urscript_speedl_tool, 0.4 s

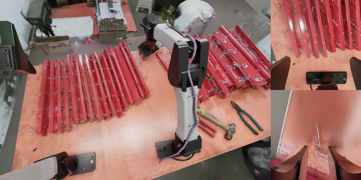R 80 533 500, 2 93 37, 58 29 -76, 29. L -311 255 168, -5 89 45, 99 -1 13, 87. Camera 553, 5 90 42, 100 -6 0

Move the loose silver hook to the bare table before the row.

speedl(in_tool([-0.003, 0.005, 0.009, 0.00, -0.01, 0.00]), a=5) # right
rq_move(225) # right
speedl(in_tool([0.000, 0.000, 0.000, 0.00, 0.00, 0.00]), a=5) # left
rq_move(0) # left
